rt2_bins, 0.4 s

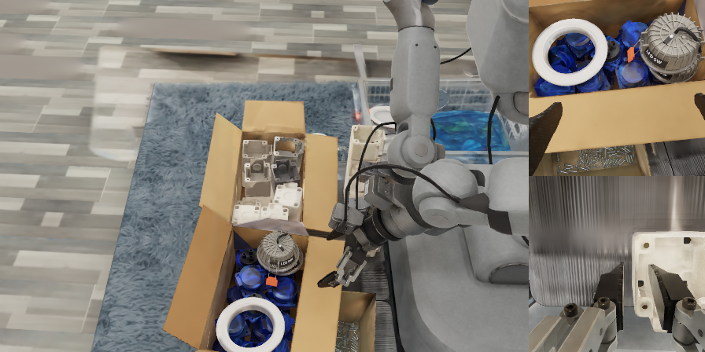R 189 24 50, 17 1 -98, 4 -100 0, 23. L 296 217 245, 55 -8 -83, -15 -99 -1, 100. Camera 352 844 1160, 5 -68 -74, -100 -7 -1

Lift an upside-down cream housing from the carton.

0 128 128 129 129 128 128 193 128 128 128 128 128 128 0
